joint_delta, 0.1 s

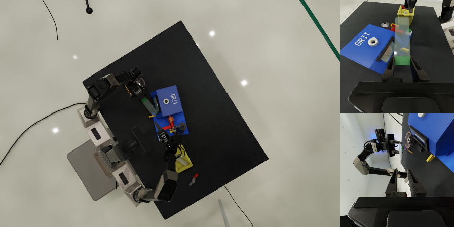R joints 40 93 -67 -9 38 47, 309 24 195, 0 97 -26, 0 -26 -97, 28. L joints 4 88 -64 35 -71 85, 322 192 149, 9 -91 -41, -99 -11 2, 40. Camera 382 -31 1459, 3 5 -100, 85 -52 0

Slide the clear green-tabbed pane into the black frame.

R502501500498499500501 L477498489524510517460
